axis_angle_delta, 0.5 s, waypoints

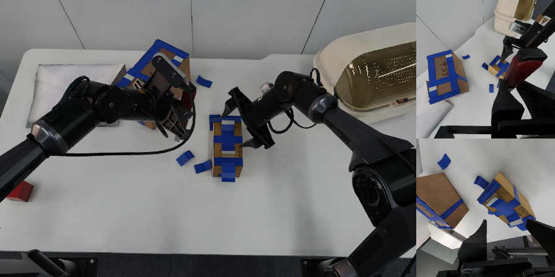R 348 -92 163, 5 45 -89, -77 -55 -32, 84. L 329 38 288, 40 -52 -76, -77 -64 4, 28. Camera -8 -8 845, 43 -2 -90, -1 -100 2

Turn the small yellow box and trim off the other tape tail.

right position: 2.9 1.3 -2.1; rotation: -0.53 -0.32 0.79 54.7; gripper: 9.9
left position: -5.6 1.2 -0.7; rotation: -0.51 -0.13 -0.85 22.5; gripper: 0.0
